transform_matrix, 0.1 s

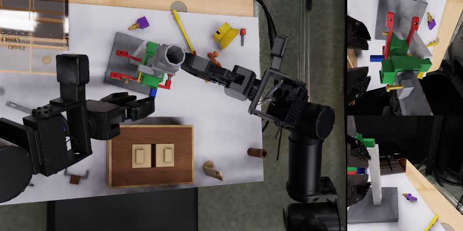R 442 -44 186, 42 78 -46, -11 -47 -88, 12. L 352 61 190, 33 -71 -63, -19 -70 69, 30. Camera 292 202 876, 4 -30 -95, -1 -95 30
right matrix: 0.900 -0.106 0.422 0.442 -0.420 -0.467 0.778 -0.044 0.114 -0.878 -0.465 0.186; gripper: 0.012
left matrix: 0.926 -0.186 0.329 0.352 0.112 -0.698 -0.708 0.061 0.361 0.692 -0.625 0.190; gripper: 0.030

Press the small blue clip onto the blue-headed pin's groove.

right matrix: 0.893 -0.107 0.438 0.439 -0.434 -0.466 0.771 -0.039 0.122 -0.879 -0.462 0.183; gripper: 0.000
left matrix: 0.926 -0.184 0.330 0.352 0.113 -0.698 -0.707 0.061 0.361 0.692 -0.626 0.190
